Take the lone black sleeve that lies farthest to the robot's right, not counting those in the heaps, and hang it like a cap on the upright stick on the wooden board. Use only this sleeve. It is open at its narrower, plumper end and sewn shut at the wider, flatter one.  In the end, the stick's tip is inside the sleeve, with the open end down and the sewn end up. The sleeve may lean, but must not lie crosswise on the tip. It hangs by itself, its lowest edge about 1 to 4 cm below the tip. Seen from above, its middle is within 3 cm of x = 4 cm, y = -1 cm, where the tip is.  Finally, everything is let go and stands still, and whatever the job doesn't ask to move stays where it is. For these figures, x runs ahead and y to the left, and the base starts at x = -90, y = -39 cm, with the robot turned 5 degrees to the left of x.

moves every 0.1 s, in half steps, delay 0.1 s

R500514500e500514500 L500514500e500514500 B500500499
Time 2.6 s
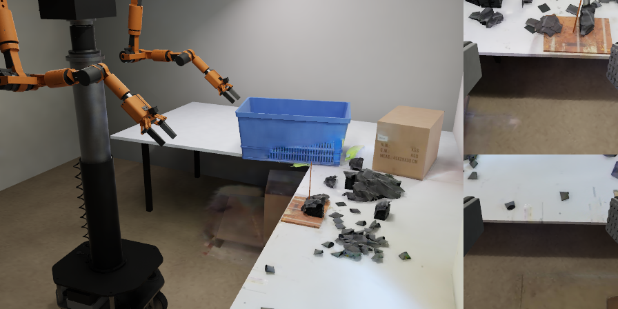C520 R450618604570567477469500405074e318575644 L505628795572566477470500405073e374577844 E500552

R492538501e496528501 L499530496e502528499
R491548499e496534501 L498538494e501534497
R491548499e496534499 L498538494e501534497
R491548499e496536499 L501538496e501536497
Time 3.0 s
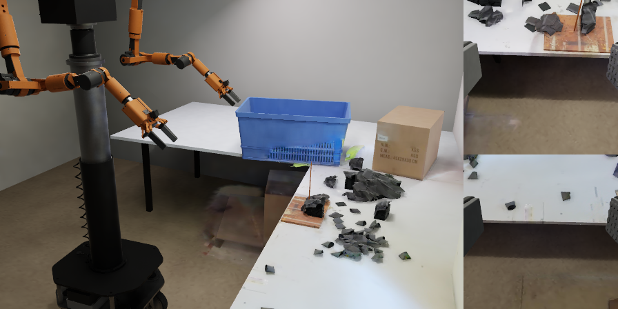C520 R451622605571567477469500405074e318580644 L505632796572565477470500405073e374582844 E500552

R491548499e496536501 L501538496e502536499
R492548501e496538501 L498540494e502536499
R492548501e496538499 L498540494e499536498
R491548499e496536499 L498538494e501536497
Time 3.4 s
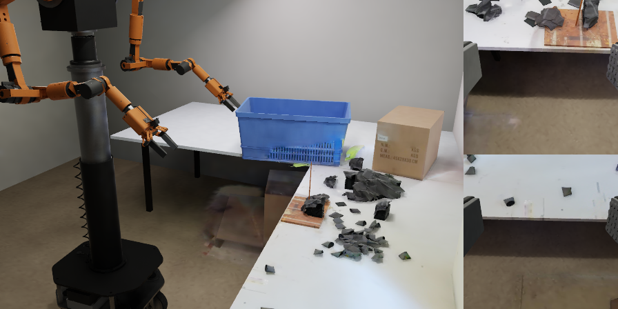C520 R451629605571567477469500405074e318587644 L505639796572566477470500405073e374589844 E500552

R491548499e496536499 L499538496e502536499
R491548499e496536501 L499538496e502536499
R491548499e496538501 L498538494e501536497
R491548499e496538499 L500538494e501536497
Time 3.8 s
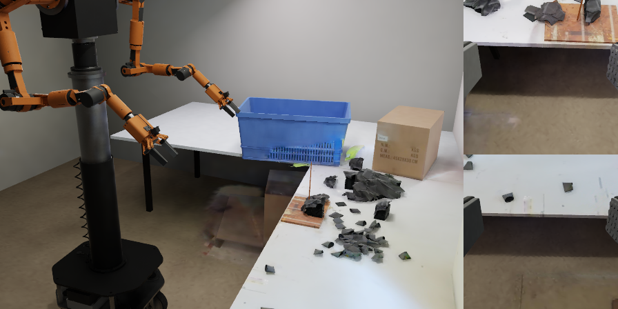C520 R451636605571567477469500405074e318593644 L505646796572566477470500405073e374596844 E500552

R491548499e496536499 L501540496e501536497
R492548501e496536501 L499538496e502536499
R490548501e496538501 L498538494e502536499
R491548499e496538499 L498540494e501536497
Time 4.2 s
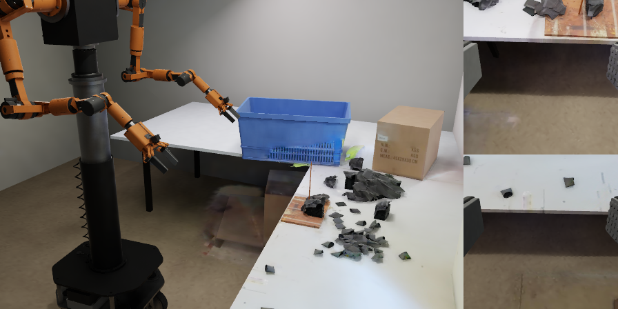C520 R451644605571567477469500405074e318601644 L505654796572566477470500405073e374604844 E500552

R491548499e496536499 L499538496e501536497
R491546499e496536499 L499538496e502536499
R492546501e496536501 L500538494e502536499
R492548501e496538501 L500540494e501536497
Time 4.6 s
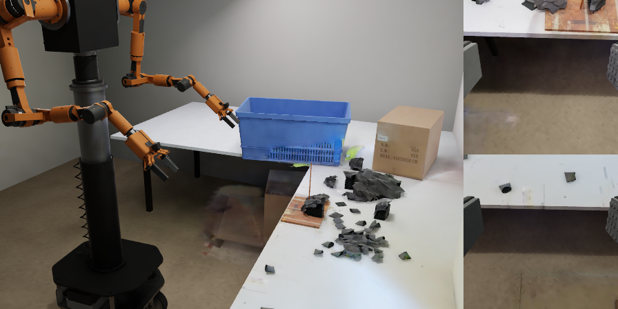C520 R451650605571567477469500405074e318607644 L505660796572565477470500405073e374610844 E500552

R491548499e496538499 L498538494e501536497
R491548499e496536499 L498538494e502536499
R491548499e496536501 L499540496e502536499
R491548499e496538501 L499538496e501536497
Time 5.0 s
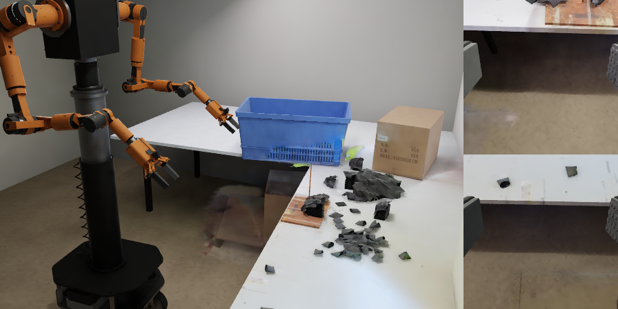C520 R451658605571567477469500405074e318615644 L505668796572565477470500405073e374618844 E500552

R491548499e496538499 L499538496e501536497
R492548501e496536499 L501538496e502536499
R490548501e496536499 L500538494e502536499
R491548499e496538501 L498538494e501536497
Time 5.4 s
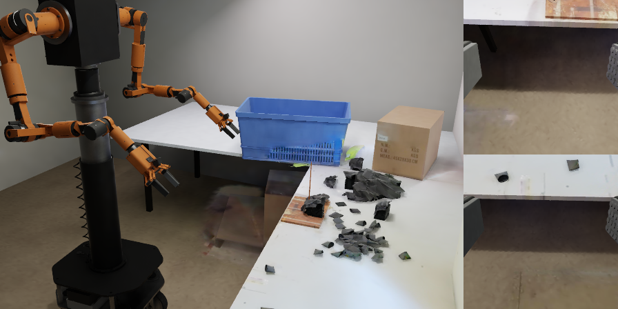C520 R451664605571567477469500405074e318622644 L505674796572565477470500405073e374624844 E500552

R491548499e496536501 L498538494e499536498
R491548499e496536499 L498540494e501536497
R491548499e496536499 L499540496e502536499
R491548499e496538501 L499538496e502536499
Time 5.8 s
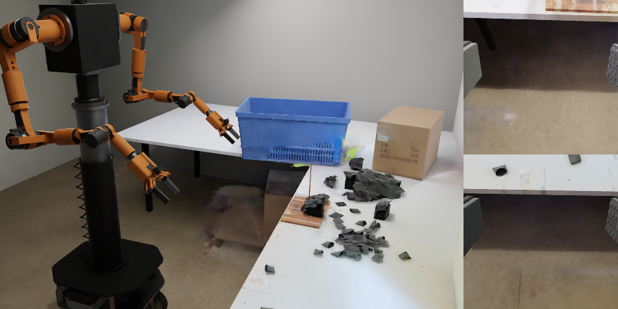C520 R451671605571567477469500405074e318628644 L505681796572565477470500405073e374631844 E500552

R491548499e496538501 L498538494e501536497
R492548501e496538499 L500538494e501536497
R492548501e496536499 L501538496e502536499
R491548499e496536501 L499538496e502536499
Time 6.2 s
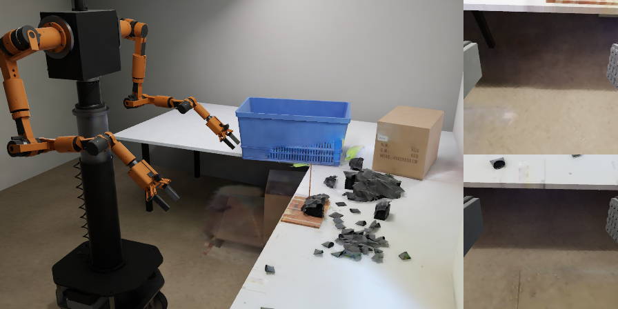C520 R451678605571567477469500405074e318636644 L505688796572565477470500405073e374638844 E500552

R491546499e496536501 L498540494e499536498
R491548499e496538499 L498540494e501536497
R491548499e496538499 L499538496e501536497
R489548500e496538499 L499538496e502536499
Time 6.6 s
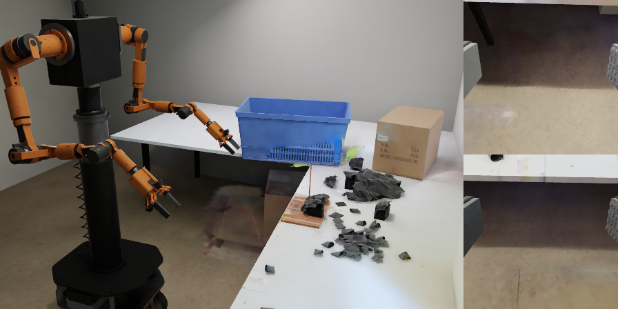C520 R451685605571567477469500405074e318642644 L505695796572566477470500405073e374645844 E500552

R492548501e496536501 L500538494e502536499
R492548501e496536501 L500538494e501536497
R491546499e496536499 L498538494e501536497
R491548499e496536499 L498540494e502536499
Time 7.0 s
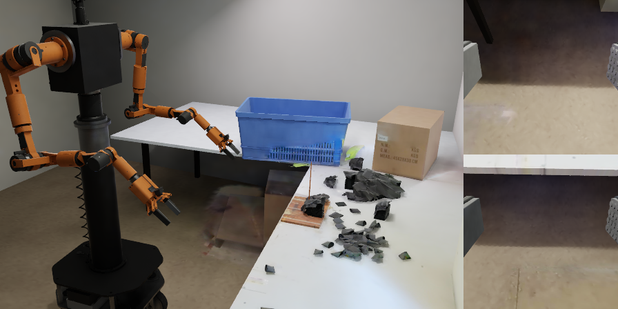C520 R451693605571567477469500405074e318650644 L505703796572565477470500405073e374652844 E500552

R491548499e496538501 L499540496e502536499
R491536499e496526501 L499526496e501524497
R492524501e496512499 L498514494e501512497
R492518501e496508499 L500508494e501508497
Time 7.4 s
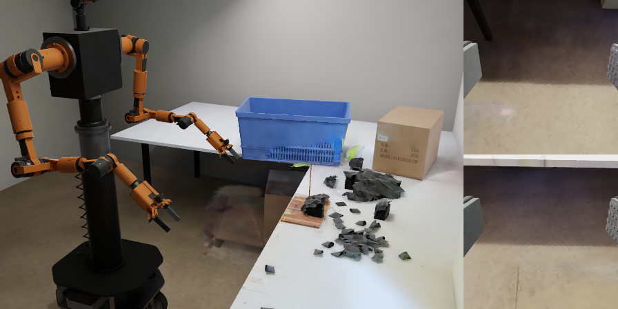C520 R451698605571567477469500405074e318655644 L505708796572566477470500405073e374657844 E500552

R491518499e496510499 L500508494e502508499
R491518499e496512499 L499508496e502510499
R491520499e496510501 L499508496e501508497
R491516499e496508501 L498508494e501508497
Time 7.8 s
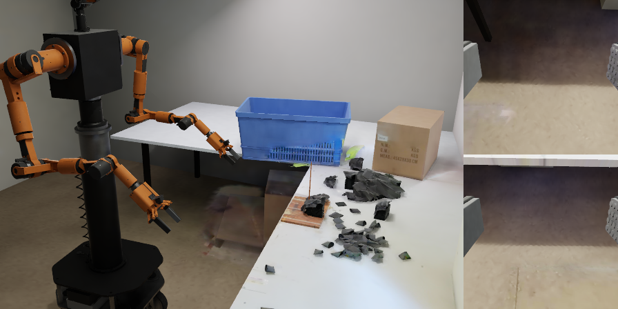C520 R451699605571567477469500405074e318656644 L506709795572565477470500405073e374658844 E500552

R491516499e496510499 L498508494e502510499
R491518499e496512499 L499508496e502510499
R490520501e496510499 L501510496e502508499
R490518501e496508499 L500510494e501506497
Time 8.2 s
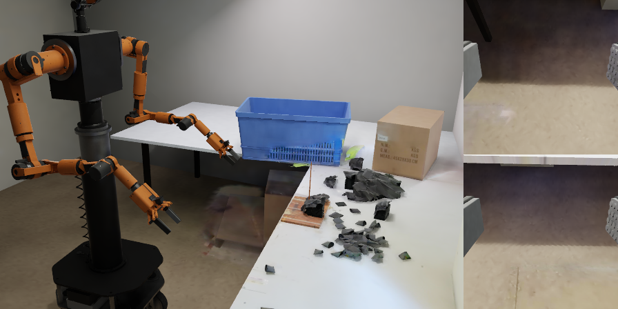C520 R451700605571567477469500405074e318657644 L506710796572565477470500405073e374659844 E500552

R491516499e496508499 L498508494e501508497
R493516498e498510501 L498508494e502510499
R491518499e498512501 L499508496e502512499
R491520499e496510499 L501508496e501510497
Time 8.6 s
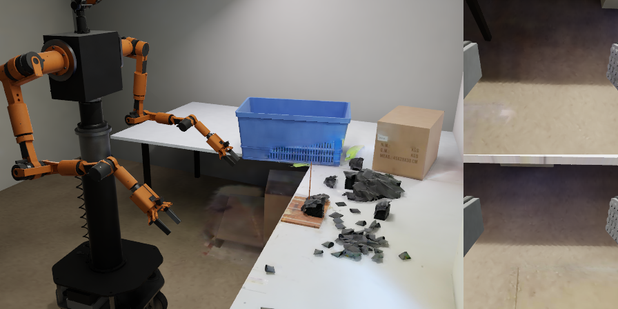C520 R451701605571567477469500405074e318658644 L506711795572565477470500405073e374660844 E500552

R492516501e496508499 L498508494e501508497
R492516501e496510499 L498508494e502510499
R491518499e496512499 L499508496e502512499
R491518499e496510499 L501510496e502510499
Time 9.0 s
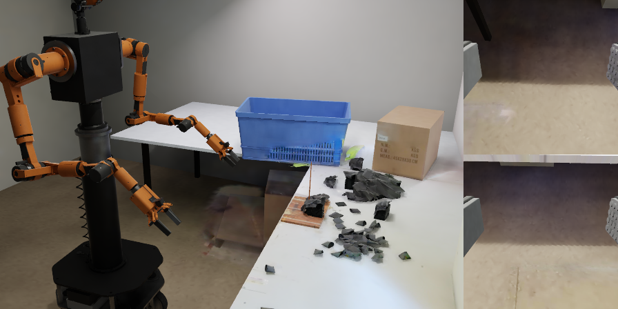C520 R451702605571567477469500405074e318659644 L506712796572565477470500405073e374661844 E500552

R491516499e496506501 L498508494e502504499
R491514499e496506501 L498504494e501504497
R492514501e496506499 L498502494e501504497
R492512501e496506499 L499504496e502504499
R491512499e496506499 L501504496e502504499
R491512499 L500504494
R491512499 L498502494
R489514500 L499504496
R492514501 L499504496
R492512501 L498504494
R491512499 L498502494
R491512499 L498504494
R491512499 L501504496
R491514499 L501504496
R491514499 L498504494
R492512501 L498504494
R492512501 L499502496
R489514500 L498502494
R491512499 L498504494
R491512499 L498504494
R491514499 L499504496
R491514499 L501504496
R491512499 L501504496
R492512501 L498502494
R492512501 L498502494
R491512499 L498504494
R491514499 L498504494
R491514499 L499504496
R494508500 L501504496
R494508500 L500504494
R494508500 L498502494
R496508499 L499502496 B505500502
R496508499 L499504496 B510499504
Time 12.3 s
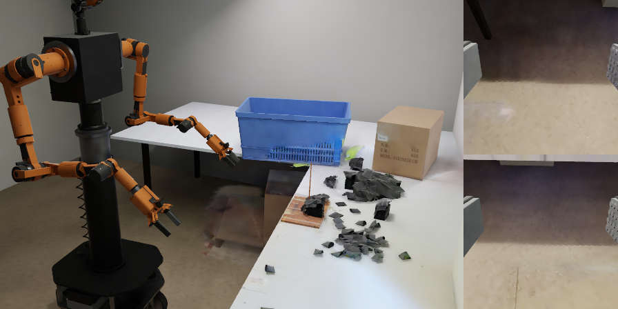C520 R451702605571567477469500405073e319659643 L505712796572566477470500405073e374661844 E500552

R494508500 L498504494 B515499506
R494508500 L500504494 B518499507
R496508499 L501504496 B519499508
R496508499 L499502496 B520499509
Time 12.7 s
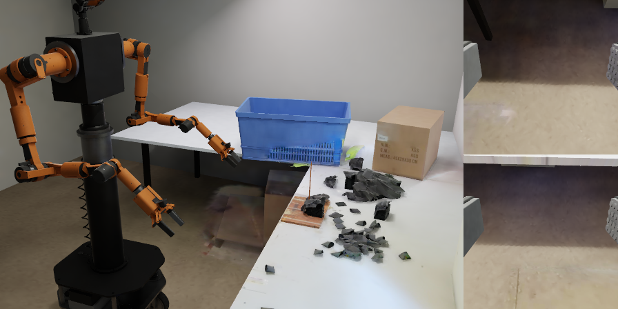C520 R455702604571567477470500405073e322659643 L508712796572566478470500404073e376661843 E500552

R496508499 L498502494 B520498509
R494508500 L498504494 B520498509
R494508500 L498504494 B520498509
R496506501 L499504496 B520498508
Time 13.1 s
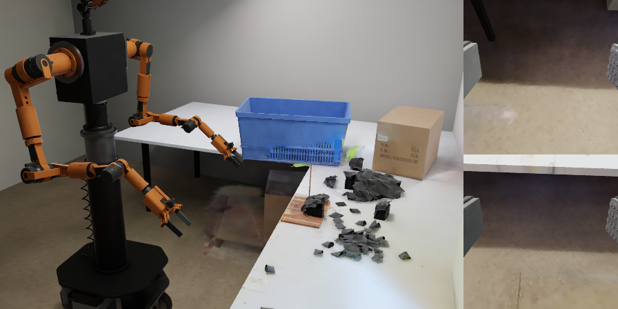C520 R462702605571567479471500404073e328659641 L512712797573566479472500404073e379661842 E500552

R498506501 L499504496 B520498508
R497506499 L501502496 B520498508
R496504499 L501502496 B520498509
R496504499 B520498509
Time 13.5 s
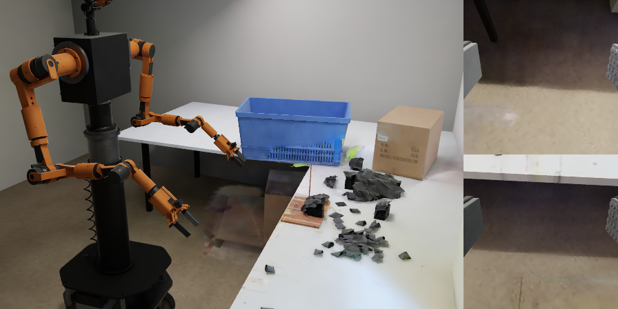C520 R469703605571567480473500404073e334659639 L516712798573566480474500404073e382661841 E500552

R498506499 B520498509
R498506501 B520498508
R496506501 B520498508
R496504499 B520498509
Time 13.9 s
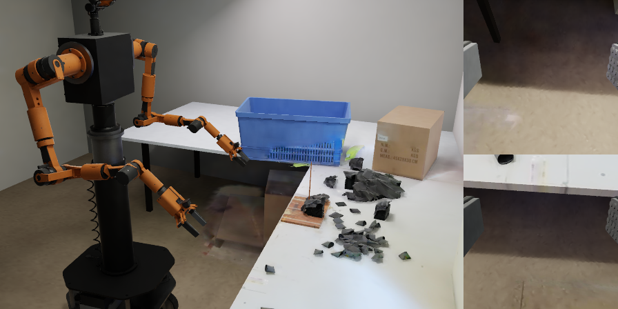C520 R476703605572567481474500403073e341659637 L519713799573566482475500403073e385661840 E500552

R496506499 B519498509
R498506501 B519499509
R498506501 B519499509
R496506499 B520499508
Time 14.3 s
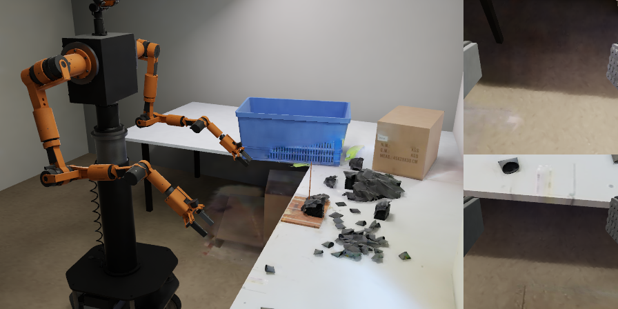C520 R484703606572567482476500403073e348659635 L523713801573566483477500403073e389661839 E500552

R496504499 B520499508
R496504501 B520499508
R498506501 B520499508
R498506499 B520499509
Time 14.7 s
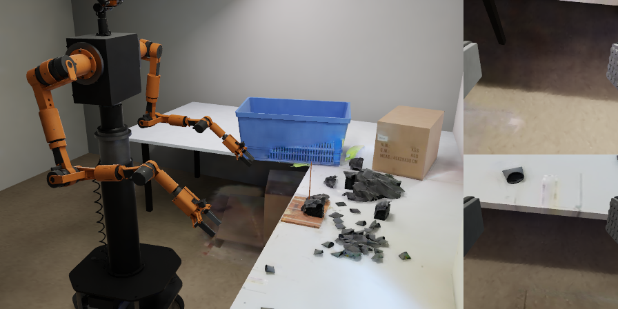C520 R490703606572567483478500403073e354659633 L527713801574566484479500402073e391661838 E500552

R498504499 B520500509
R496504501 B520500509
R496506501 B520500509
R498506499 B520500508
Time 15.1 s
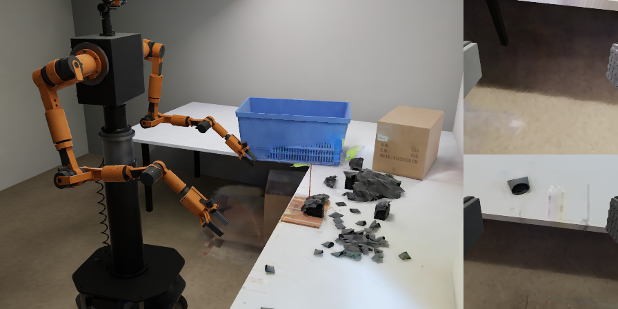C520 R497703607573567485479500402073e361659631 L530713803574566485480500402073e394661836 E500552

R498506499 B520500508
R496506499 B520500508
R496506501 B520500508
R498504500 B520500509
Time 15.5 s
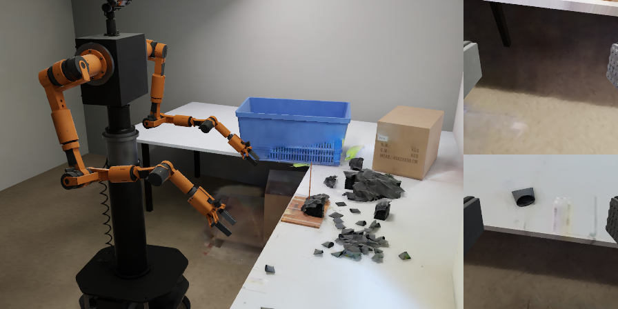C520 R504703608573567486481500402073e367659630 L534713804574566487482500402073e397661835 E500552

R496504499 B520500509
R496506499 B520500509
R496506499 B520500509
R498506500 B520500508
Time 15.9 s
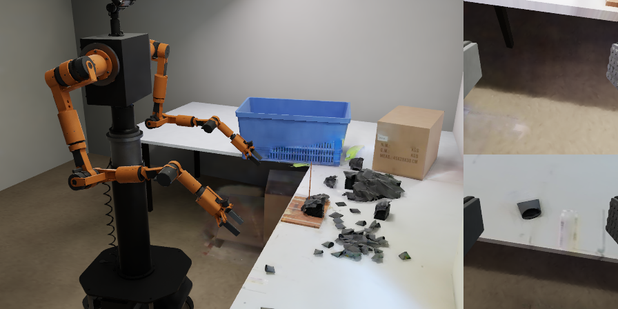C520 R511703609573567487483500402073e374659628 L538713806574566488484500401073e401661835 E500552

R498506500 B520500508
R496504499 B520500508
R496504499 B520500509
R498506498 B520500509
